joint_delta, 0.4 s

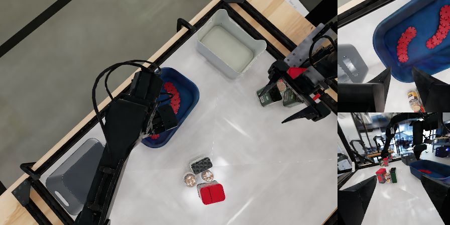R joints -1 6 1 -1 7 10, 27 -215 168, 15 99 -8, 97 -16 -17, 80. L joints 29 135 129 -85 0 -39, 222 66 105, -2 0 -100, -37 -93 1, 37. Camera 140 48 755, 11 -10 -99, -70 -72 -1

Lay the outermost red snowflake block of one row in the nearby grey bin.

L498519513490495491498
